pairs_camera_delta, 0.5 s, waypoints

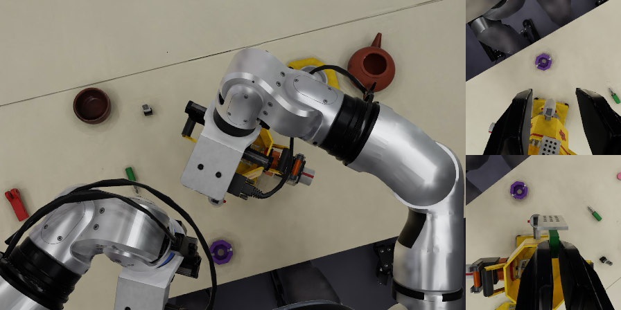R -22 16 619, -24 54 81, -91 -40 0, 7. L -67 129 584, 11 39 92, -96 -18 20, 35. Camera 833, 0 -21 -98

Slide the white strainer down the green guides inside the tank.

R: position x=+20 y=-27 z=+24 rotation rx=+12.6 ry=+9.7 rz=-3.8 grip=-7 | L: position x=+0 y=+9 z=-6 rotation rx=-17.0 ry=+15.8 rz=-36.1 grip=-1
